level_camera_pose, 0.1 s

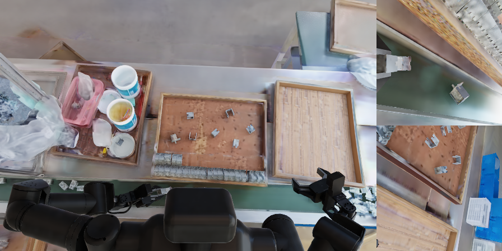R 447 1012 193, -31 56 77, 93 4 36, 107. L -128 1204 140, 70 67 25, 34 0 -94, 21. Camera 1227, 0 93 36, 100 0 0
R612753298469556577593504536107 L468801285570567525534500406021

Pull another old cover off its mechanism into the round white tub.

L466799284570567525534500406018
